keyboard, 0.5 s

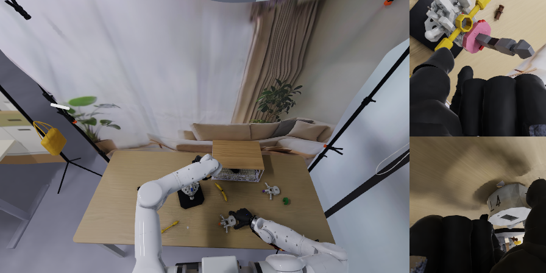R 216 1254 406, -59 79 -18, 29 0 -96, 66, tips -21 -105 214, -4 -186 210, -20 -127 106, -7 -125 94, 13 -116 90. L -26 996 602, -18 94 -29, -28 24 93, 21, tips -13 138 205, 3 162 198, -19 130 105, -5 128 94, 12 123 87. Camera 1270, 1 74 67, 100 -1 0

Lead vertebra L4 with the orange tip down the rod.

R> a12 f1 s3 x16 thumb 5 -4 0 index 4 6 -2 L> z3
